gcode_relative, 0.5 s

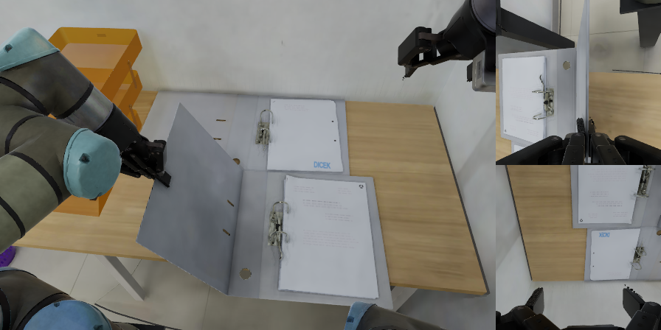R 383 -237 428, 48 -1 -88, 2 100 0, 87. L 292 223 238, -1 -43 -90, 0 90 -43, 4. Camera -88 0 774, 62 9 -78, 9 -99 -5

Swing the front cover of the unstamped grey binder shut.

T2 G91 G1 X1.9 Y-51.8 Z25.7 A19.3 B0.0 C0.6 S0.0
